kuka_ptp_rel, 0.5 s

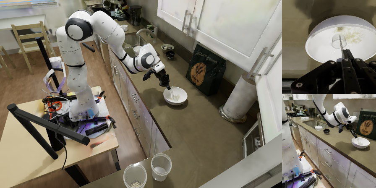R joints -11 3 -8 -135 -59 161 84, 569 -202 303, 38 -43 -82, 74 67 0, 3. Camera 69 -880 1013, 28 67 -69, 92 -39 0

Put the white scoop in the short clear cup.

PTP_REL {A1 0.76, A2 -4.95, A3 0.46, A4 0.18, A5 8.97, A6 -4.10, A7 -9.16}
GRIP(0.2)
